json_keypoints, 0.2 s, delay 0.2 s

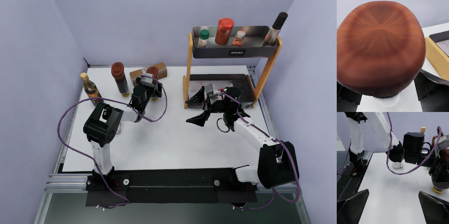R 266 -71 240, 1 100 -1, 100 -1 -2, 94. L 507 98 139, 95 -30 -3, -30 -95 0, 84. Camera -161 19 949, 51 0 -86, 0 -100 0
{"right": {"points": [265.1, -191.1, 240.7, 209.3, -70.5, 241.3, 323.5, -71.7, 238.9]}, "left": {"points": [392.7, 133.5, 141.9, 491.7, 48.2, 139.1, 522.7, 147.2, 138.8]}}

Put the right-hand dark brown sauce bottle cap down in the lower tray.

{"right": {"points": [265.1, -191.1, 240.7, 208.8, -70.4, 241.3, 324.0, -71.7, 238.9]}, "left": {"points": [393.2, 134.5, 143.1, 501.8, 79.8, 140.1, 513.5, 116.7, 140.1]}}
